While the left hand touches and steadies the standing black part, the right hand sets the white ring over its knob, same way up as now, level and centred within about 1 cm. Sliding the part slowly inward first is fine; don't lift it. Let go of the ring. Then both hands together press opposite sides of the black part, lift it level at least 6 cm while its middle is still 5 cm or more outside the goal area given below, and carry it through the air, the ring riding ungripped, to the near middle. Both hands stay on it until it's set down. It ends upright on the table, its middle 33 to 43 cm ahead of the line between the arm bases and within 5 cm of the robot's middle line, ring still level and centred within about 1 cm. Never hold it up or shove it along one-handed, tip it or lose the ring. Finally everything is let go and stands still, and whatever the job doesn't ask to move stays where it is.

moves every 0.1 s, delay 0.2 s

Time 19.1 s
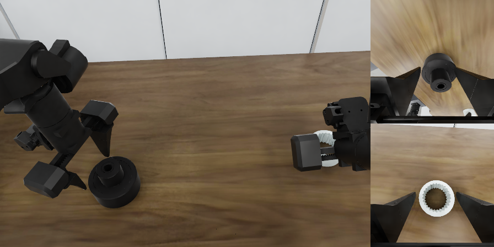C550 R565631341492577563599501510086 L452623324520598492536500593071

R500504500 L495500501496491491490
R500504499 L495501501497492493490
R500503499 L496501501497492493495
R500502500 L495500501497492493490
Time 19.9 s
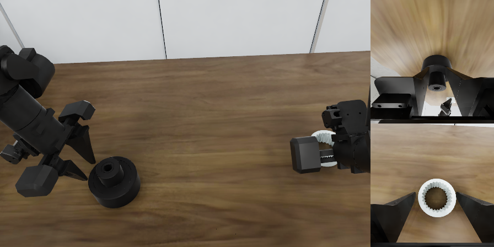C550 R565633340492577563599501510086 L449624325540591491518502598040

R500502500 L499504500
R500502499 L500503500500500500494
L500503500
L500504500
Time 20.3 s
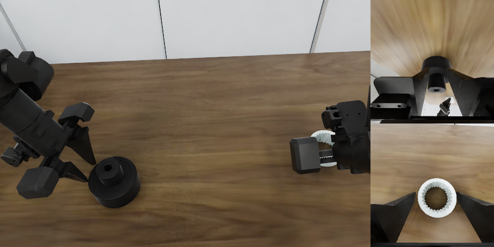C550 R565633340492577563599501510086 L449625325540591491517502598035

L500504499
L500504500
L500504500
R500500501499499500495 L499504499
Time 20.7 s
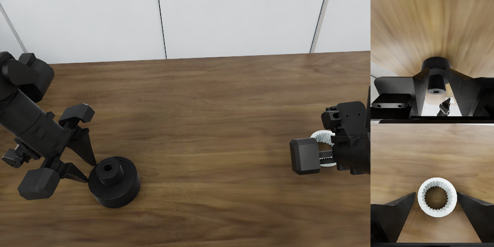C550 R565634340493577563599501510086 L449626325541591492517501599034

R500500501499500500495 L500504499
R500499501500500500490 L500503499
R500499500500500500490 L500503499
R500500500500500500490 L500503499
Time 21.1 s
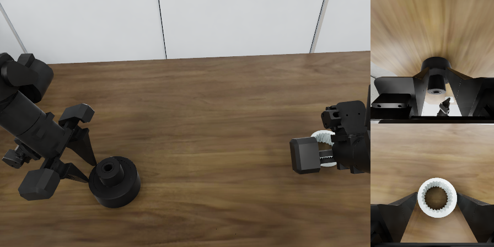C550 R565633340493578563599501510079 L449626325541591492517501599034

R500500500500500500490 L500503499
R500500500500500500495 L500503499
R500500500500500500490 L500503499
R500500500500500500490 L500503499
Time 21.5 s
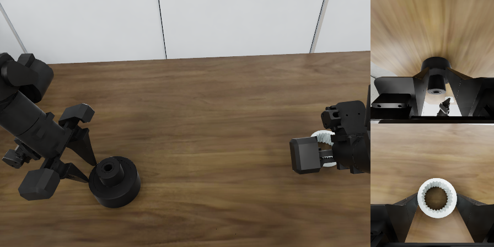C550 R565633340492578563599501510065 L449626325541591492517501599034

R500500500500500500495 L500503499
R500500500500500500490 L500503499
R500500500500500500495 L500503499
R500500500500500500495 L500503499
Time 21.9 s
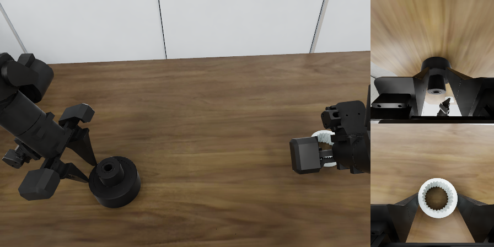C550 R565633340492578563599501510064 L449626325541591492517501599034

R500500500500500500495 L500503499
R500500500500500500505 L500503499
L500503499
L500503499
L500503499
L500503499
L500503499
L500503499
R497492499500499500500 L500503499
R494483499500498500500 L500503499
R481472498500493500500 L500503499
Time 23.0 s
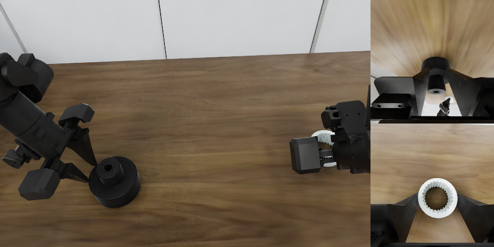C550 R564633340492578562599501511064 L449626325541591492517501599034

R469467496500489500500 L500503499
R461464494500487500500 L500503499
R459463494501487500500 L500503499
R464467494501488500500 L500503499
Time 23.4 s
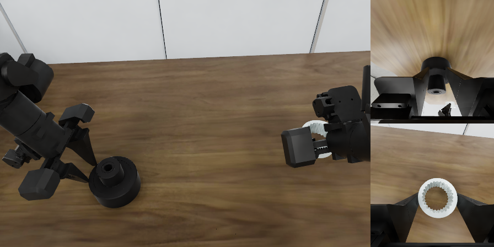C550 R554621339484578561597502523064 L449626325541591492517501599034

R470471495500490500500 L500503499
R484485498499494500500 L500503499
R494495500 L500503499
L500503499
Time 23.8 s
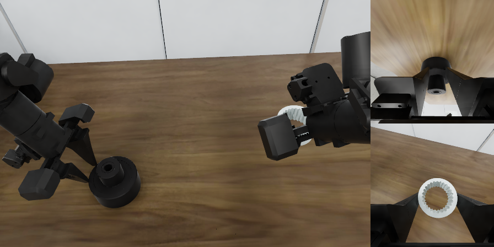C550 R542609337476578558593502536064 L449626325541591492517501599034

L500503499
L500503499
L500503499
L500503499
L500503499
R491499502500497500500 L500503499
R467498507500489500500 L500503499
R435496510500478500500 L500503499
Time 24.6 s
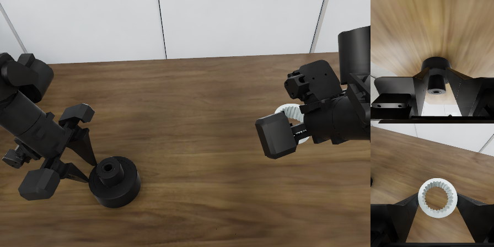C550 R541610338476578558593502537064 L449626325541591492517501599034

R406495508500469500500 L500503499
R386496498500464500500 L500503499
R376499485501461500500 L500503499
R377502470501462500500 L500503499
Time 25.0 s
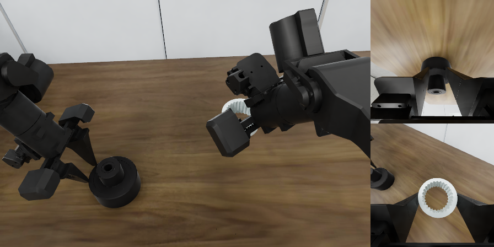C550 R507608340455578544572502569064 L449626325541591492517501599034

R389504461500466500500 L500503499
R414505461500473501500 L500503499
R449504472500483501500 L500503499
R480502488500493500500 L500503499
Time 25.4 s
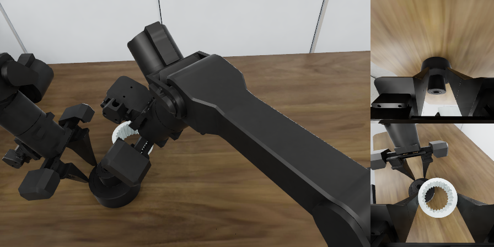C550 R464611326440578518532503595064 L449626325541591492517501599034

R496499498 L500503499
L500503499
L500503499
L500503499
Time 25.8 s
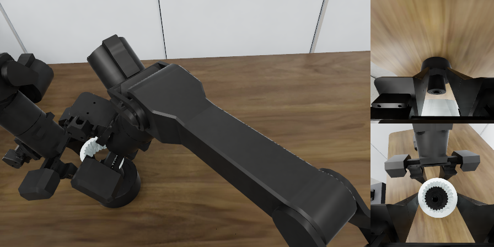C550 R459611324438577515527503596064 L449626325541591492517501599034

L500503499
L500503499
L500503499
L500503499
L500503499
L500503499
L500503499
R501502500 L500503499
R501504499 L500503499
R501504498 L500503499
R500503498 L500503499
R500501498 L500503499
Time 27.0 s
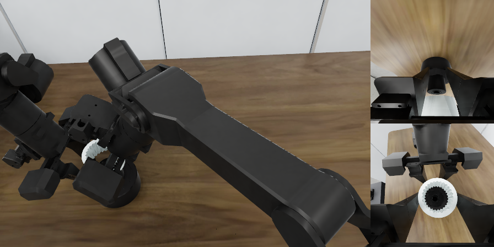C550 R459612323439578515526503596064 L449626325541591492517501599034

R500501499 L500503499
R500502500 L500503499
R500504499 L500503499
R500504499 L500503499
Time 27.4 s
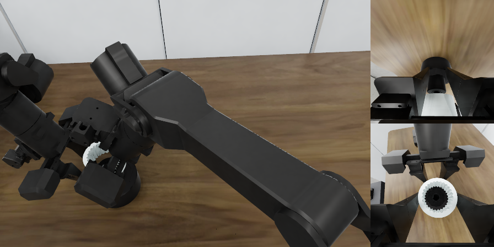C550 R459613323439578515526503596064 L449626325541591492517501599034

R499503500 L500503499
R499502500 L500503499
R500503500 L500503499
R500504500 L500503499
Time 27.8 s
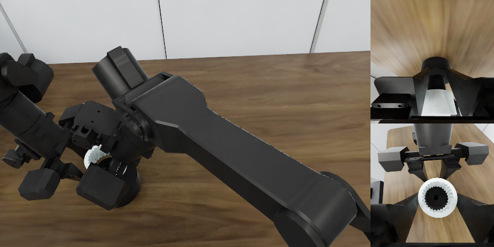C550 R459615323439578515526503596064 L449626325541591492517501599034

R500504500 L500503499
R500502500 L500503499
R500503500 L500503499
R500503500 L500503499
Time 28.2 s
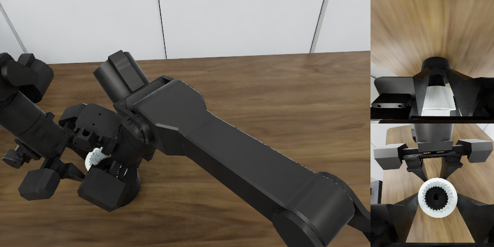C550 R459617323439578515526503596064 L449626325541591492517501599034

R500503500 L500503499
R500504500 L500503499
R500502500 L500503499
R500502500 L500503499
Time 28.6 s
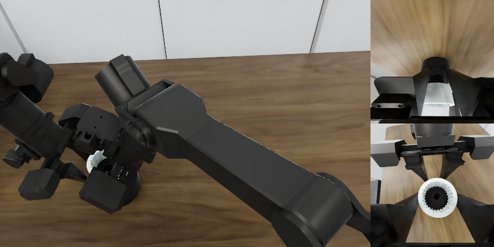C550 R459618323439578515526503596064 L449626325541591492517501599034

R500503500 L500503499
R500504500 L500503499
R500504500 L500503499
R500502500 L500503499
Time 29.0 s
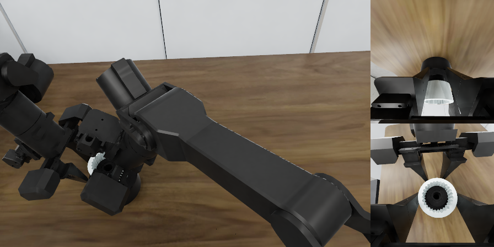C550 R459619322439578515526503596064 L449626325541591492517501599034

R500503500 L500503499
R500504500 L500503499
R500504500 L500503499
R500504500 L500503499
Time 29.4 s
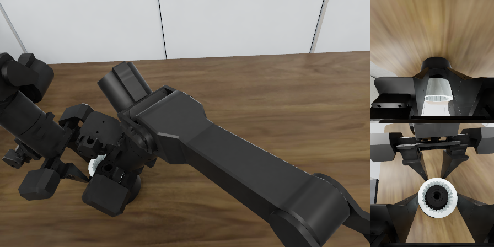C550 R459621322439578515526503596064 L449626325541591492517501599034

R500504500 L499503499
R500505500 L499503499
R500504500 L500503499
R500503500 L500503499
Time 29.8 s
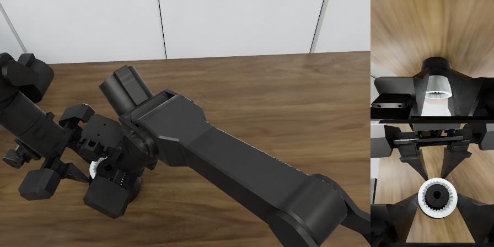C550 R459622322439577515526502596064 L449626325541591492517501599034

R500504500 L499503499
R500503500 L499503499
R500503500 L500503499
R500505500 L500503499
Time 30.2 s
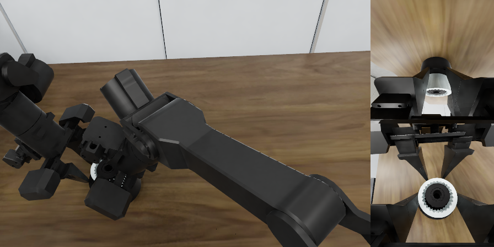C550 R459623322438577515526502596064 L449626325541591492517501599034

R500500500 L499503499
R500500500 L499503499
L500503499
L500503499
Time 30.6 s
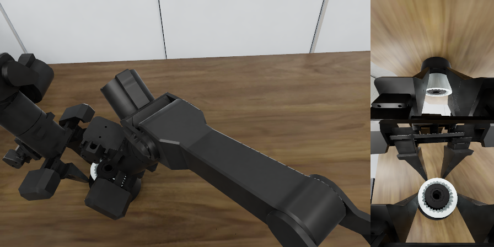C550 R459623323438577515526502596064 L449626325541591492517501599034

L499503499
R500501500500500500516 L499503499
R500501500500500500516 L500503499
R499501499500500500510 L500503499
L499503499
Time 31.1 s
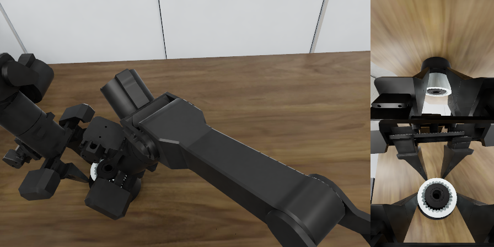C550 R459624323439577515526502596076 L449626325541591492517501599034

L499503499
L500503499
L500503499
R505499501502496497500 L499503499
R510499502504492494500 L499503499
R514500503505489491500 L500503499
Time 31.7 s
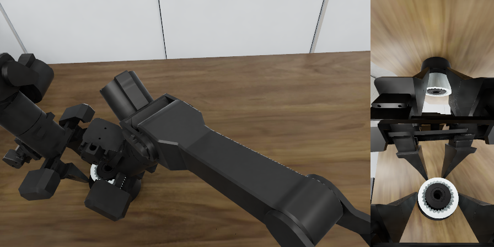C550 R459624322439578515525502597079 L449626325541591492517501599034

R515500503505488490500 L500503499
R512500502504491493500 L499503499
R511500502505491493500 L494502500
R513500503506491492500 L489501501
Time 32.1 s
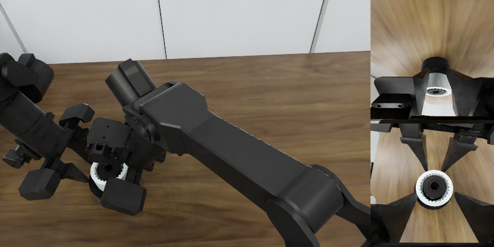C550 R465623323446584511509493599079 L449626325541591492517501599034

R512499503506491493500 L488500501
R512501503506491493500 L492501498503494500500
R514501503507491492500 L496503496507490499500
R512501502506491493500 L497504497507490499500
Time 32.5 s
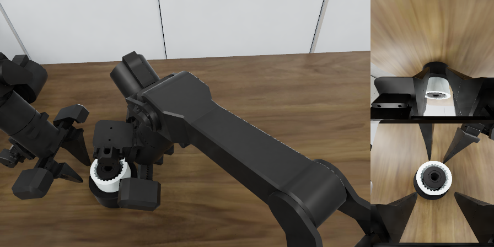C550 R469623324452587510498487599079 L445626325541591492516502599034

R509505502504494495495 L498503497507492500500
R506508501503496497495 L500503496506492500500
R506511501503496497490 L501503496506491500500
R505509501503496498490 L500503496505493500500
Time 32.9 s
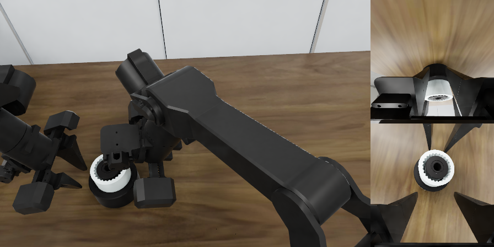C550 R474625325458590512486481597071 L445628323541591507503491600034

R503508501502498499495 L501502497505494500500
R500508501501500500490 L501503497504494501500
R500508500500500500490 L500502497504494501500
R500507500500500499490 L500502497503495500500
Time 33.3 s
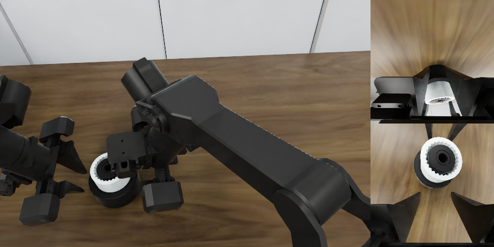C550 R475628325459590513482478596056 L445629322540590517494484599034

R500507500500500500491 L500502498503495500500
R500507500500500500490 L500501498503495500500
R500505500 L501501498502497500500
R498503500500500500495 L502501499501498500500
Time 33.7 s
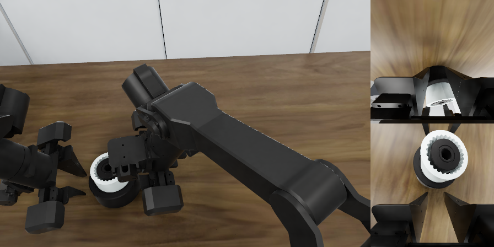C550 R475630325459590513482478596035 L445630321538590523488480597034

R497503499500500500490 L503501500501498501500
R496503499 L504500500502498501500
R497503500 L503500500502498501500
R496503500 L503500499501498500500
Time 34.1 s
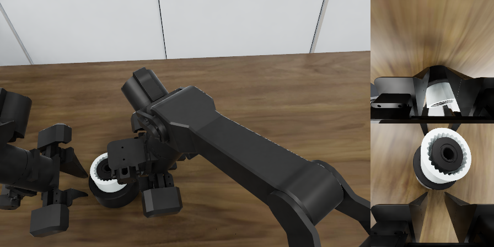C550 R474631325459590513481477596035 L447630321537589526485478596034

R496502499 L503500499501498500500
R496501499 L503500500
R496500499 L504500501
R495500499 L505500500
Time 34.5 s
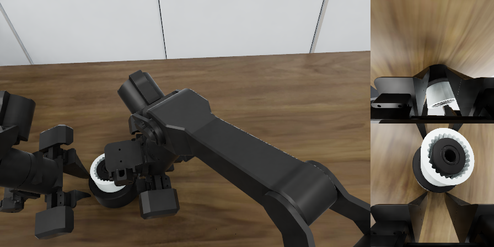C550 R473632325460591514482477596034 L447631321535589529483476596034

R494500498 L505499501
R494500498 L505500500
R494500498 L504499500
R495500497 L504499499
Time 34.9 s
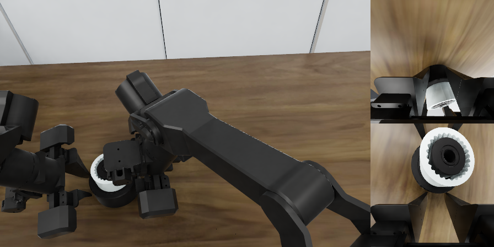C550 R473632325461591515483477596034 L447631321534590529482476595034

R495501497 L505499499
R495500498 L505500499
R495501497 L504500499
R495500497 L504500499
R496500497 L504499499
R495501497 L504499499
R495494498 L504494499
R495488497 L504488499
R495476498 L504475500
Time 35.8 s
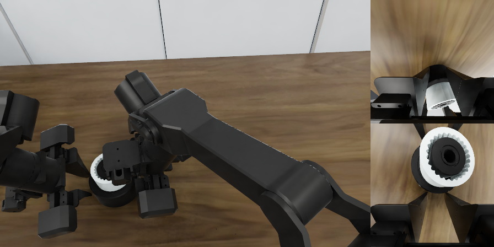C550 R473632325462591514483478596034 L447631321533590529482476595034

R495467498 L504468500
R496463497 L504464500
R496464497 L504465500
R495472498 L504472500
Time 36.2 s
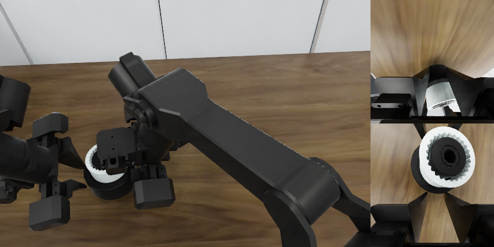C550 R473622325462591514483478596034 L447620321533590529482476595034

R494479498 L504480500
R494490497 L504490499
R495495497 L505496499
R495499497 L505499499
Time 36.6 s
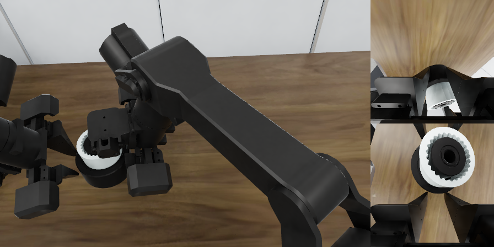C550 R473613326462591514483478596034 L447612322533590529482476595034

R495499497 L504499499
R494499497 L504498499
R494499497 L504498500
R494498497 L504498500
R495498497 L505499499
R495498497 L505498499
R501500499 L510500501
R507501500 L516500502
R506501500 L515500502
R505500500 L515500502
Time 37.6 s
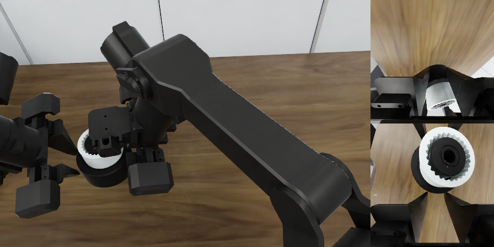C550 R475614326462592514483478596034 L449612322533590529482476595034

R507501500 L517500502
R509501501 L519500503
R509502501 L518501503
R509501501 L519501503
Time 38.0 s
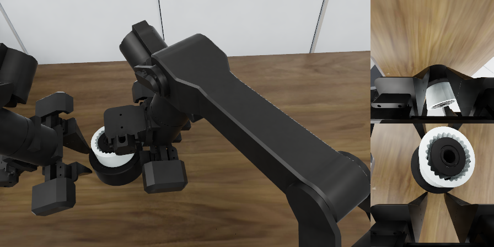C550 R480615327462592514483478596034 L454613323533590529482476595034

R506500500 L516500502
R506500500 L516500502
R508501501 L517500502
R509501502 L519500503
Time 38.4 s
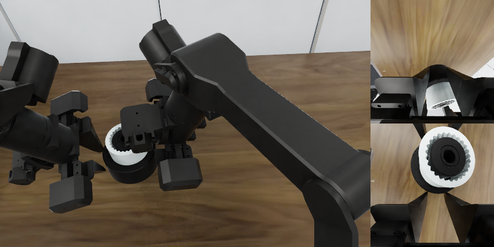C550 R485616328462592514483478596034 L459614324533590529482475595034

R509501501 L518501503
R509501501 L518500503
R509501501 L519501503
R509502501 L518502503
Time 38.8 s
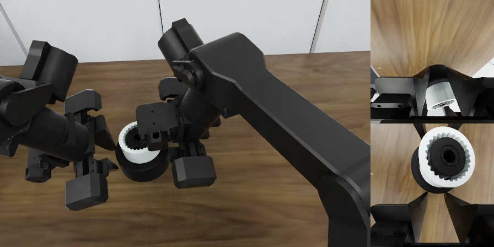C550 R490617330462591514483479596034 L465615326533590529483475595034

R508503501 L518503503
R508504501 L518503502
R508504501 L518503502
R508504501 L518503503
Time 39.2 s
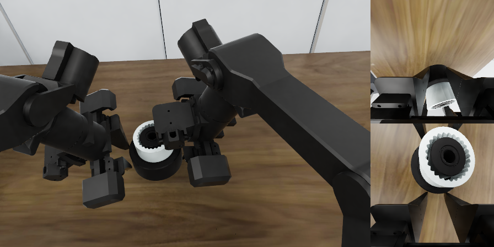C550 R495618331462591514483479596034 L470616327533590529483475595034

R506503500 L516503503
R504506500 L513505501
R502509499 L511508501
R500510499 L510509501
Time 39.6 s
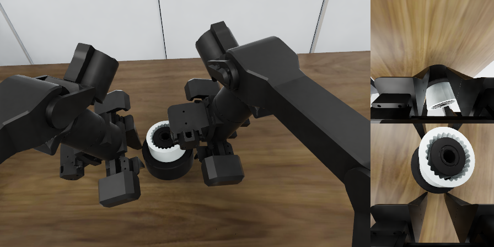C550 R500620332462591514483479596034 L475618328533590529483475595034

R500508499 L510508501
R500508499 L509507501
R500507499 L508506500
R499506499 L508505500
